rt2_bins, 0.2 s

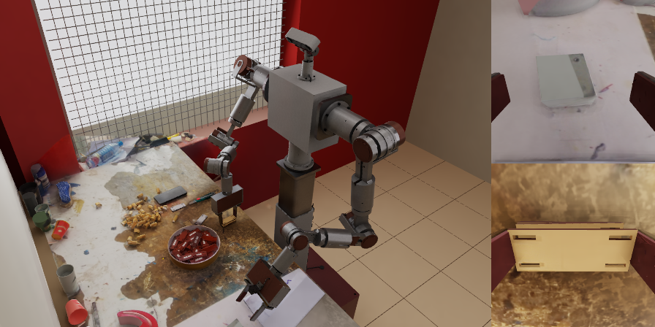R 317 -113 32, 0 0 -100, -100 -8 0, 74. L 544 416 130, 72 1 -69, 0 -100 -2, 84. Base. Camera 997 1127 1316, -44 -70 -56, -85 53 0

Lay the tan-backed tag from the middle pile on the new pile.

0 129 129 128 129 127 128 65 128 128 128 128 128 128 0 128 128 128
